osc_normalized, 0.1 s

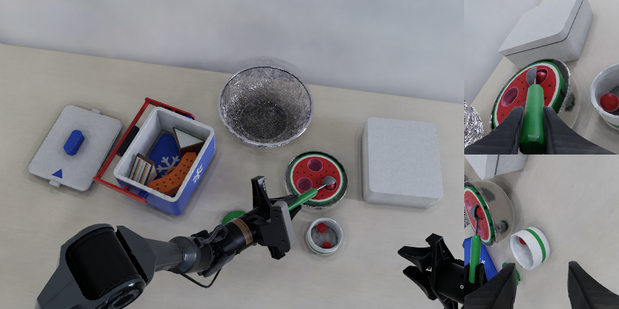R 277 -291 112, 46 57 -68, -56 -41 -72, 40. L 358 -67 105, 67 -67 -33, -69 -38 -62, 16. Camera 8 -3 963, 45 7 -89, 16 -99 0

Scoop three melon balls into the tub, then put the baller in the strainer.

[0.000, 0.000, 0.000, 0.000, 0.000, 0.000, 0.20, 0.000, 0.004, 0.000, 0.004, -0.004, 0.000, 0.99]
